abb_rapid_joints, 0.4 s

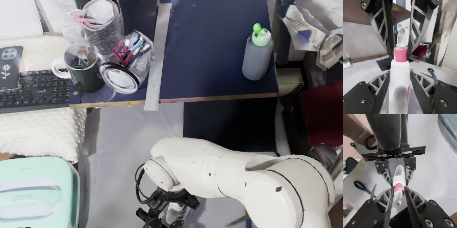R joints 43 -99 -52 -94 63 7 45, 363 40 163, 1 -2 -100, 68 74 -1, 23. L joints 123 -87 -85 -118 5 1 -28, 366 40 108, 81 -57 -14, -57 -82 0, 39. Camera -1 4 1276, 48 5 -88, 3 -100 -4
T_ROB_R: MoveAbsJ [42.8,-99.0,-52.1,-94.0,63.3,6.7,45.1], vmax, fine, tool0;
T_ROB_R: g_MoveTo 23.1;
T_ROB_L: MoveAbsJ [123.5,-87.2,-84.7,-118.4,5.3,0.6,-28.0], vmax, fine, tool0;
T_ROB_L: g_MoveTo 38.6;

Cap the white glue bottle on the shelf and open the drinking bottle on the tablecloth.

T_ROB_R: MoveAbsJ [38.4,-94.9,-47.3,-93.0,84.0,34.5,37.6], vmax, fine, tool0;
T_ROB_R: g_MoveTo 17.7;
T_ROB_L: MoveAbsJ [123.5,-87.2,-84.7,-118.4,5.3,0.6,-27.9], vmax, fine, tool0;
T_ROB_L: g_MoveTo 0.0;
